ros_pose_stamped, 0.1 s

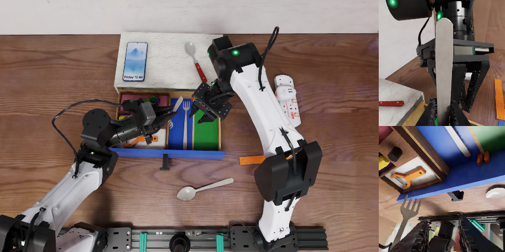R 333 -49 192, -22 48 -85, -58 -76 -28, 24. L 326 18 250, 40 -92 -5, -92 -39 -6, 10. Camera 75 -21 866, 32 -1 -95, -1 -100 1
right_pose: {position: {x: 0.3327, y: -0.0487, z: 0.1917}, orientation: {x: -0.922, y: 0.275, z: 0.180, w: 0.205}}
right_gripper: {position: 0.0236}
left_pose: {position: {x: 0.3261, y: 0.0183, z: 0.2497}, orientation: {x: 0.593, y: -0.414, z: 0.587, w: 0.363}}
left_gripper: {position: 0.0097}

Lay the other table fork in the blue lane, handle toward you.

right_pose: {position: {x: 0.3279, y: -0.0440, z: 0.2450}, orientation: {x: -0.800, y: 0.395, z: 0.308, w: 0.331}}
right_gripper: {position: 0.0243}
left_pose: {position: {x: 0.3151, y: 0.0025, z: 0.2702}, orientation: {x: 0.526, y: -0.470, z: 0.601, w: 0.377}}
left_gripper: {position: 0.0000}
